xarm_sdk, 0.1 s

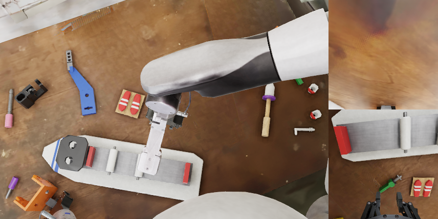R 344 -89 137, 0 3 -100, 66 75 2, 31. L 293 261 14, 42 25 -87, -50 86 0, 20. Camera 154 5 979, 25 -12 -96, -44 -90 0
right.set_servo_cartesian([344.3, -88.7, 136.6, 178.9, -1.0, 138.4])
right.set_gripper_position(378)
left.set_servo_cartesian([293.0, 260.7, 14.2, 179.8, 29.3, -149.9])
left.set_gripper_position(241)

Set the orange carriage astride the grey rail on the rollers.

right.set_servo_cartesian([344.4, -88.7, 136.6, 178.9, -1.0, 138.4])
right.set_gripper_position(387)
left.set_servo_cartesian([293.1, 260.8, 14.1, 179.8, 29.3, -149.6])
left.set_gripper_position(0)
